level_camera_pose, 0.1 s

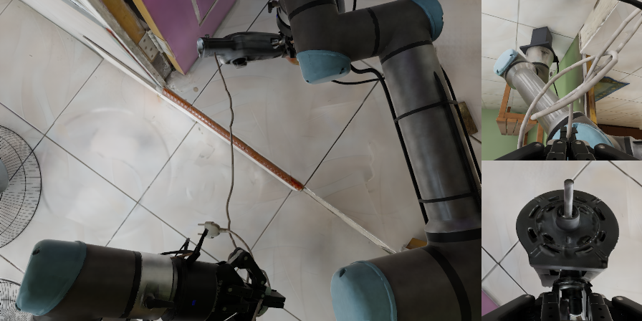R 109 762 347, 5 99 11, 12 10 -99, 28. L 46 507 -168, 84 49 -24, 27 0 96, 4. Camera 1130, -1 100 8, 100 1 0
R527691337505599511512510401028 L511627208584549476527500596004

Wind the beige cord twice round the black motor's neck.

R534685345503599512510512401000 L520659200584545470533500594000
